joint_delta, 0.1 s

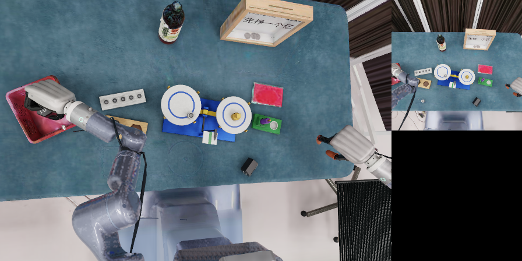R joints 55 -60 -53 -76 -88 91 16, 325 -375 152, -18 19 -97, 72 69 0, 34, tips -14 95 124, -27 129 139, -29 76 89, -43 78 74, -58 79 61. L joints -68 -102 3 -41 -45 66 88, 457 467 59, -22 32 -92, 82 58 0, 47, tips 7 89 127, 26 129 145, 23 80 76, 40 82 68, 57 81 60. Camera 350 246 894, 5 -25 -97, -3 -97 25

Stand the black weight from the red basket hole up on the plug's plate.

R500500500500500500500505t500501499i500500500 L506472497546497490514495t500500500i500500500
